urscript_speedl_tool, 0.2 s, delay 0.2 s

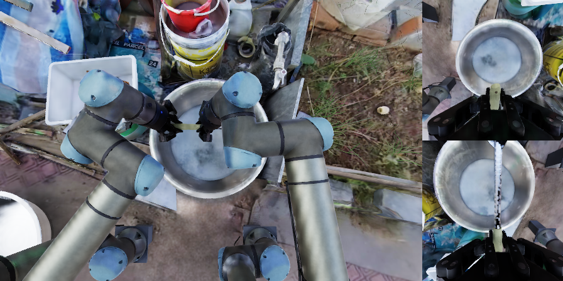R -39 653 173, -34 94 -1, 1 0 -100, 22. L -112 640 172, 37 93 0, 0 0 100, 25. Camera 1202, 0 98 19, 100 0 0

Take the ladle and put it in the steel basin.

speedl(in_tool([0.002, 0.003, 0.002, 0.00, 0.00, 0.00]), a=5) # right
rq_move(255) # right
speedl(in_tool([0.002, 0.000, -0.002, 0.00, 0.00, 0.00]), a=5) # left
rq_move(95) # left
